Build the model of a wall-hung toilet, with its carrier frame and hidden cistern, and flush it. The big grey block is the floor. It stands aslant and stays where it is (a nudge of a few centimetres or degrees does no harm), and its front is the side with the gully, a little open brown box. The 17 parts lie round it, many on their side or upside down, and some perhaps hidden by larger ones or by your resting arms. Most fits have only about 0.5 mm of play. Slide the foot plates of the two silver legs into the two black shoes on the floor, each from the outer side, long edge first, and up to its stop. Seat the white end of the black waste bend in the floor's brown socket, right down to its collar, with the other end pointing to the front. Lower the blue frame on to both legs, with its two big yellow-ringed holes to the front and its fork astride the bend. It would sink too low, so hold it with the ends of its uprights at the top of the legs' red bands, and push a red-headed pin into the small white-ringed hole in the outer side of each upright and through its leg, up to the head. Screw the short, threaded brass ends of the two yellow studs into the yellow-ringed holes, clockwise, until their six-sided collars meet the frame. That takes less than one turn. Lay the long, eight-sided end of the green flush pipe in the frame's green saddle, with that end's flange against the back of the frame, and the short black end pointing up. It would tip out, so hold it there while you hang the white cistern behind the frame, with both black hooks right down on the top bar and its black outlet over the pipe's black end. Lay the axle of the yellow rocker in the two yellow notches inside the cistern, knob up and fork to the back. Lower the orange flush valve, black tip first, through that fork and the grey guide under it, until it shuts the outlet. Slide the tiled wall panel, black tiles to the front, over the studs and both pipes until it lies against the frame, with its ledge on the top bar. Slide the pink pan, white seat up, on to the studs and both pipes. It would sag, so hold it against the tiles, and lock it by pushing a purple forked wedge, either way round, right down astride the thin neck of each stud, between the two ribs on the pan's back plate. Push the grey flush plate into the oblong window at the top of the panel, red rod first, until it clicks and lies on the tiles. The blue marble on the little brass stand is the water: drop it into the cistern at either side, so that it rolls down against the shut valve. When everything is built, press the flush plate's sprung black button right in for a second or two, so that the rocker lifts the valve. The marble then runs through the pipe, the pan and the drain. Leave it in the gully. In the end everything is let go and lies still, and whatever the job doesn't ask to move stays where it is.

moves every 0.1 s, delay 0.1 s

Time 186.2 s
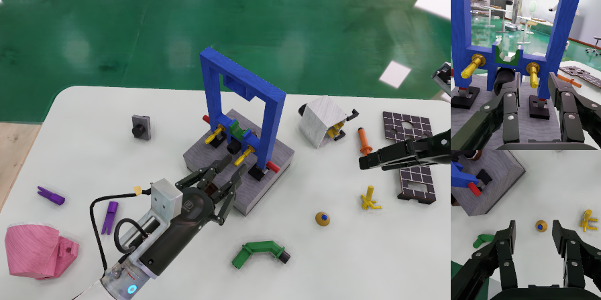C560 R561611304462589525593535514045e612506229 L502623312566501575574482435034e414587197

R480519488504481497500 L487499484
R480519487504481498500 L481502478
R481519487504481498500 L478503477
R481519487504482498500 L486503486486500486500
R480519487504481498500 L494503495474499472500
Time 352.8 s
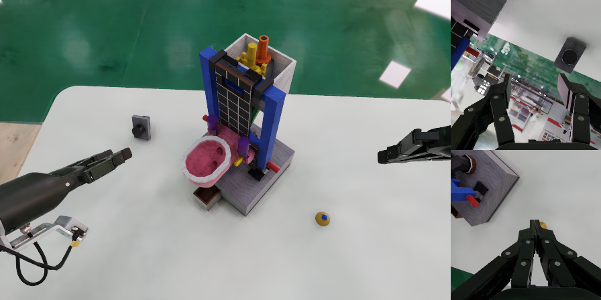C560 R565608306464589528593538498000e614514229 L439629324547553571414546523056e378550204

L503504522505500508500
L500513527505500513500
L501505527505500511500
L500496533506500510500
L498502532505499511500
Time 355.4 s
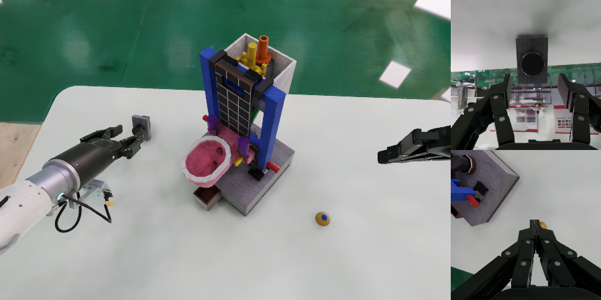C560 R565608306464589528593538498000e614514229 L436645349520560578403499526056e392547238

hold
L503505507
L505508512499500499500
L508507509
L507506507
L505507507
L505507507
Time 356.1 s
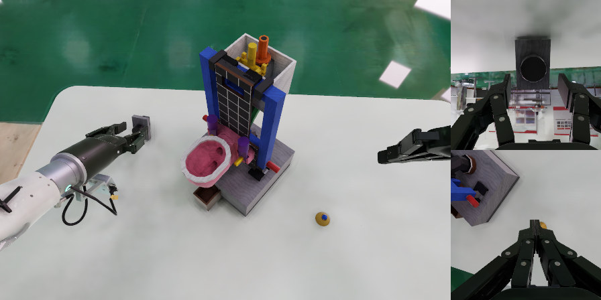C560 R565608306464589528593538498000e614514229 L437648353520560577403500525056e395549240

L505506504
L504505504
L503505504
L504505505
L504506505
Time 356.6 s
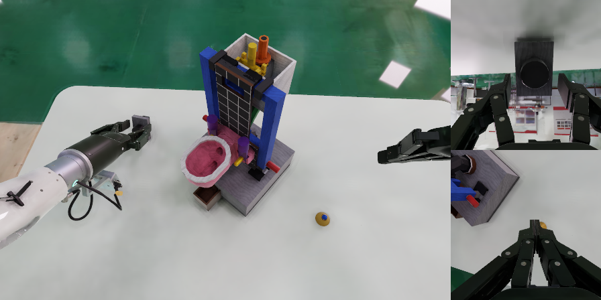C560 R565608306464589528593538498000e614514229 L438650356520560577403500525056e398552241

L503504503
L502503500499501500476
L501501499499500500476
L500499501500500500483
L501499501501500500489
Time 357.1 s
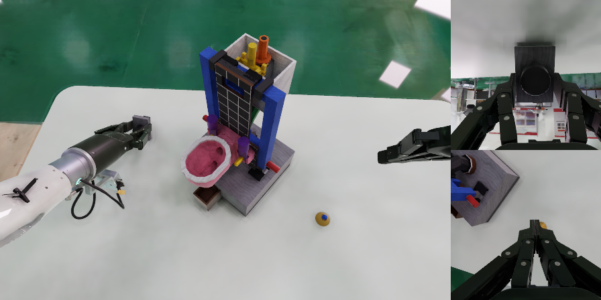C560 R565608306464589528593538498000e614514229 L439651357521561577403501526044e399553242

L500499501501500500489
L500501499500500500489
hold
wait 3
L500487500
L499474500
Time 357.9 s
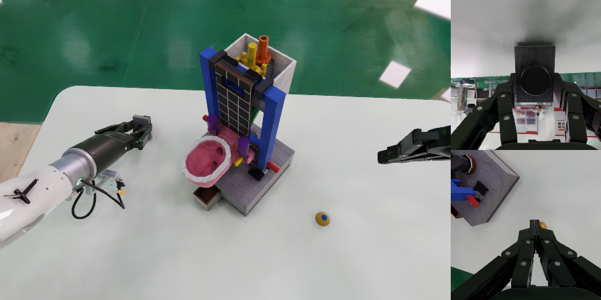C560 R565608306464589528593538498000e614514229 L440651357521561577403501526044e399552241

L499459501501499496490
L500451501502497492490
L506460491502497486490
L510469485502497482490
L509482477499498482490
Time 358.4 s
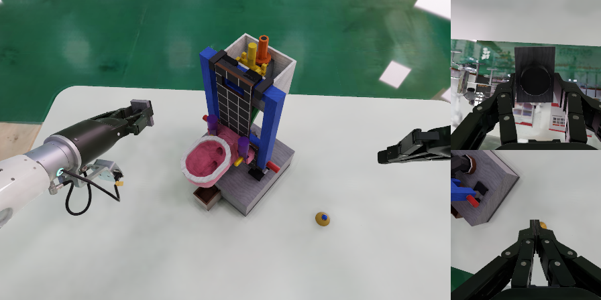C560 R565608306464589528593538498000e614514229 L445631355529554579404517524044e391543238

L511489472498498483490e484516463
L512486475498499482490
L514488474497501481490
L513492471496501482490
L516497468495501482490
